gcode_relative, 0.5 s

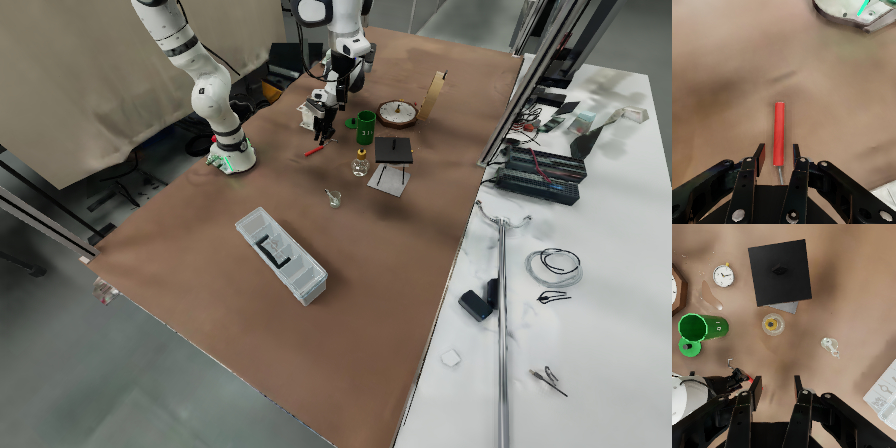R 449 -362 339, 0 0 -100, 33 -94 0, 44. L 269 -262 51, -18 -38 -91, -91 41 1, 38. Camera 852 -1125 857, -29 49 -82, 88 48 -2

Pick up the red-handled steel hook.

T1 G91 G1 X0.0 Y0.0 Z0.0 A0.0 B0.0 C0.0 S43.8
T2 G91 G1 X-0.2 Y-0.7 Z-28.2 A-0.1 B-0.1 C0.2 S37.9
